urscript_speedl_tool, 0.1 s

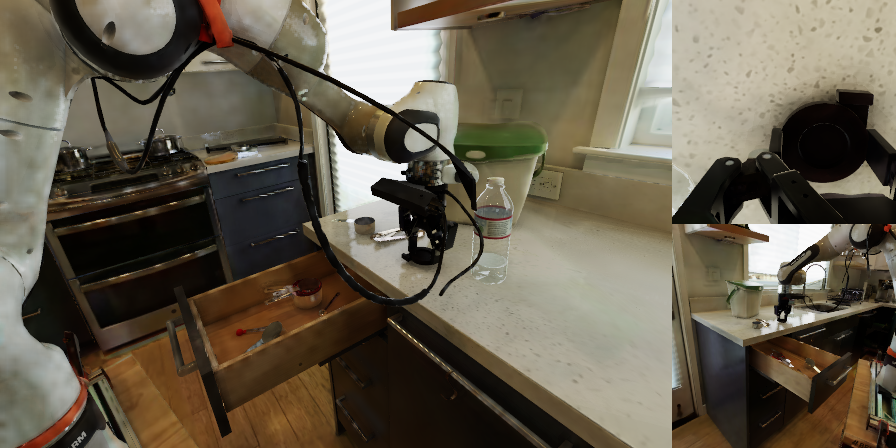R 161 364 629, -3 100 2, -54 -3 84, 63. Camera 380, -3 40 92, 100 8 0

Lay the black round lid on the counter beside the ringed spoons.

speedl(in_tool([-0.003, -0.001, -0.003, 0.00, -0.02, 0.02]), a=5)
rq_move(37)
